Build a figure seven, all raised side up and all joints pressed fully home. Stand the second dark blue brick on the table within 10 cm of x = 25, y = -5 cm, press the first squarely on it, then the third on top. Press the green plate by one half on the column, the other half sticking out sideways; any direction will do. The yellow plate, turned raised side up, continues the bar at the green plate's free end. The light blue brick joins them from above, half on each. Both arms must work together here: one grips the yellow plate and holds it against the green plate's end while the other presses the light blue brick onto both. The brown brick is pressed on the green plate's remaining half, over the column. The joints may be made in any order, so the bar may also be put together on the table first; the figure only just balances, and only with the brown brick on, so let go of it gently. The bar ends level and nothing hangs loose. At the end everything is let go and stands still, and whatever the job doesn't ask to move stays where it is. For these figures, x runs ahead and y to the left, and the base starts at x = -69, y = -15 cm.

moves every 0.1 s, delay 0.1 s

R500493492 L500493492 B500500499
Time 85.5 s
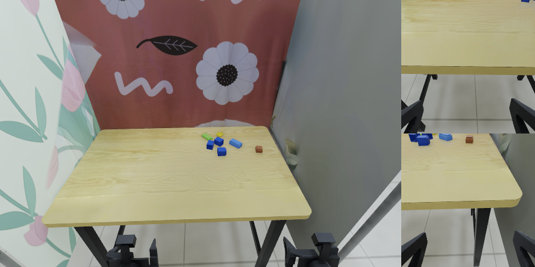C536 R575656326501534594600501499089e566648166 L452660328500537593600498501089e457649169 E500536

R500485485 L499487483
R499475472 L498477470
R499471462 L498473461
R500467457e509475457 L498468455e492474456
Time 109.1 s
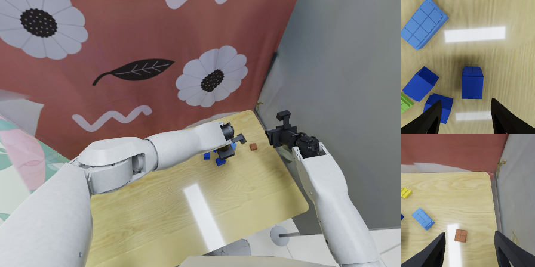C561 R573686358477565572595499530050e592647210 L523719344508600503535500407051e440616286 E500561

L500507498
L500515497
L500523495
L500527492499501500500
L501524492
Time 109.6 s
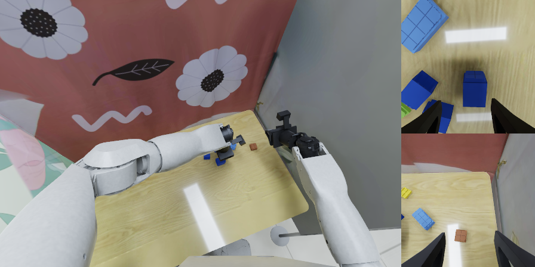C561 R573686358477565572595499530050e592647210 L523725344508600504535501406051e443617285 E500561

L501513496
L502510498
L501510500e508507492
L501511499500501500500e509508491
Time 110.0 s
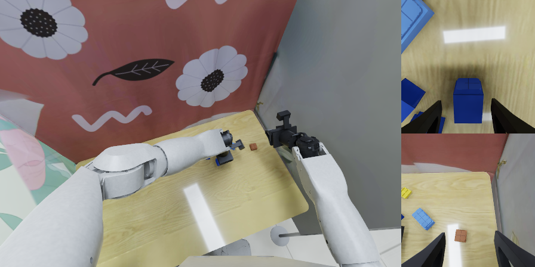C561 R573686358477565572595499530050e592647210 L523732343508600503534501406051e447620283 E500561

L502510494
L502507496
L501506499
L500506500
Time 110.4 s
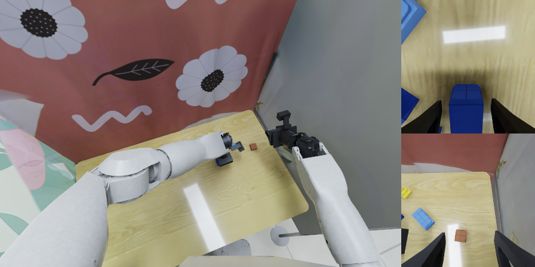C561 R573686358477565572595499530050e592647210 L524735342508600503534500406051e449622281 E500561

L500506499
L501506498
L501504497e504505494
L501502498e502504495
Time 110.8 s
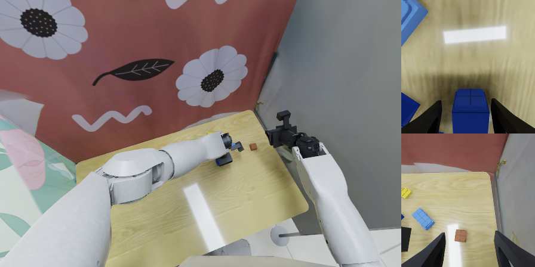C561 R573686358477565572595499530050e592647210 L524737343508600503533501406051e451622281 E500561

L501502496
L500500498
hold
hold
L500499499500499500470
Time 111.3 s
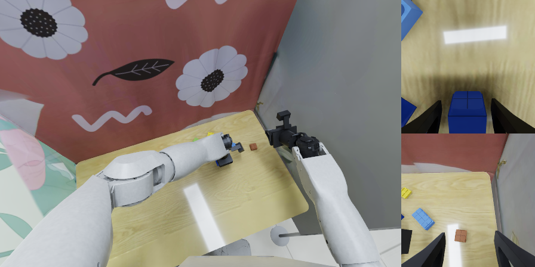C561 R573686358477565572595499530050e592647210 L524738342508600503533500406051e452624280 E500561

L500499500500500500470
L499500500500500500484
L500499501500500500491
L500499500500500500491
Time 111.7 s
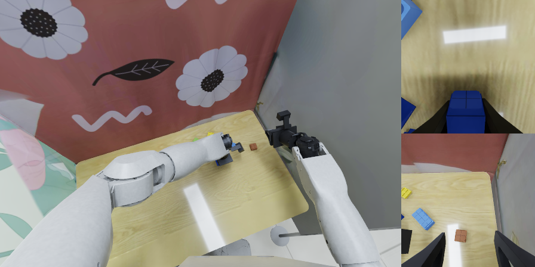C561 R573686358477565572595499530050e592647210 L524738342508600503533500406031e451623280 E500561

L500499500500500500491
L500491500
L500482500
L500471500
L497464503
L495468506
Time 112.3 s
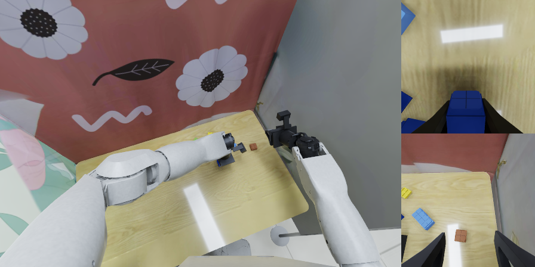C561 R573686358477565572595499530050e592647210 L525731339508600501533498405031e446622280 E500561

L491475503507496495490
L489478498511493490490
L482491486510492488490
L477505481510493490490
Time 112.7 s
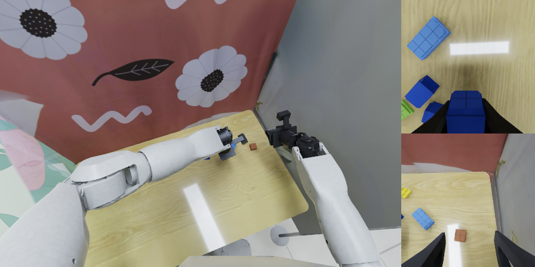C561 R573686358477565572595499530050e592647210 L525717343519597514539506408031e434623277 E500561

R491503499498501500500 L479509482510492490490
R482508498495502499500 L484504484511492488490e467508467
R470512498493503499500 L487500489510493489490e472504473
R459514498492503500500 L488497494509494491490
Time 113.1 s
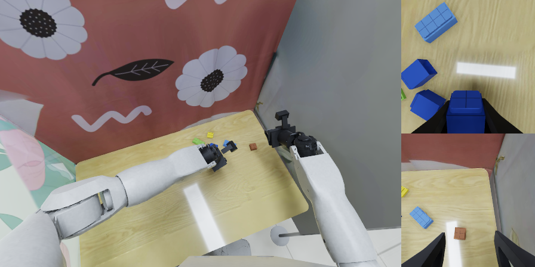C561 R571687358481568570596499528050e590647211 L519720337532590531550512414031e420628262 E500561

R463513499492503501500 L488498497509494493490
R466513499492503500500e476502512 L490500493508495493490
R467513500492503499500e475501513 L490501492508495493490
R466514500491503499500 L489500493508495493490
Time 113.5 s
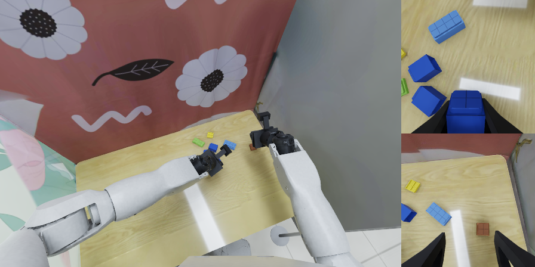C561 R557693357485576563597500523050e579649215 L516719335540581544558515420031e414630254 E500561

R475507500495502500500 L491500496505497497490
R472507500495501501500 L491499497505496496490
R471513497492502499500 L492496499508495494490
R467515498491504498500 L491496496509495492490
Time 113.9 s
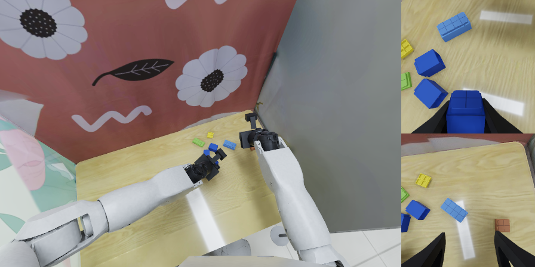C561 R546698356488582556598501519050e572649219 L513718334544573553564517425031e410631247 E500561

R476506500494500500500e527494523 L491502494504497496490
R489507503494502497500e521493525 L490503493504496497490
R488511505493504496500 L491499496507495494490
R472513502492503498500 L491497497509494492490
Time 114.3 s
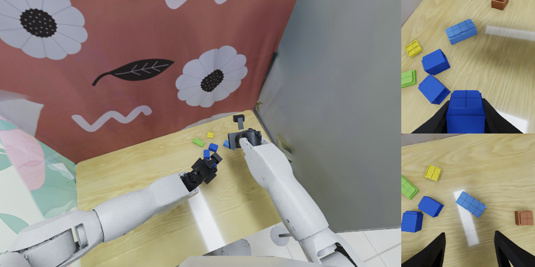C561 R536704355492588547599501514050e577648227 L511718332547564561569517430031e408632242 E500561

R473506501495501501500 L492501495505496497490
R472506500495501500500 L491502494505496497490
R472511499493503499500e483495520 L491498497507495494490
R467514500491503499500 L488498497508494493490
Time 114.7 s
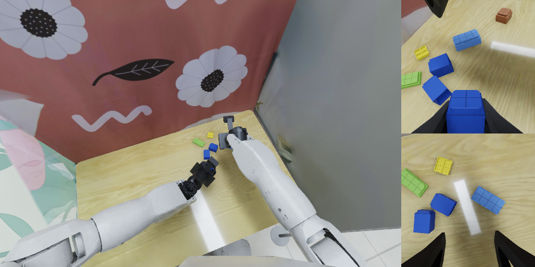C561 R526709355495592538599501511050e573647235 L510716330549553569574517435031e407633237 E500561

R474505502495502500500 L490502495505497497490
R471504502495502500500 L491502495505497496490
R469510498493502499500e473493517 L491498497508495493490
R466514498492503499500 L489497498508493493490
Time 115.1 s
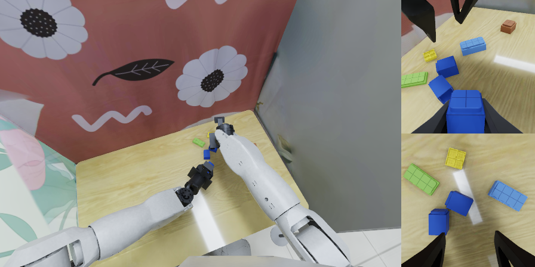C561 R517713355498596530600500507050e564645242 L506716329549542576579515441031e407635232 E500561

R464510499493502500500 L488501491509493491490
R464508499493502501500 L490499490511493489490
R478503501496502501500 L487501489511492489490
R491499502e504495511 L485500488511492488490e515510478
